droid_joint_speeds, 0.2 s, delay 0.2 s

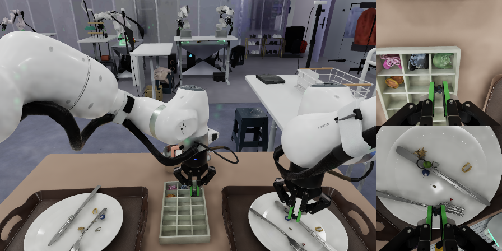R joints 1 -21 18 -151 10 128 47, 369 -274 85, 1 0 -100, -57 -82 -1, 16. L joints -21 28 -20 -98 9 125 -46, 515 -13 38, 0 0 -100, 3 -100 0, 16. Camera -99 -4 572, 90 1 -44, 1 -100 -1

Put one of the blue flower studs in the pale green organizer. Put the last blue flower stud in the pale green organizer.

[0.00, 0.00, 0.00, 0.00, 0.00, 0.00, 0.00, 1.00, 0.04, -0.15, -0.02, -0.02, -0.06, -0.12, 0.06, 0.65]
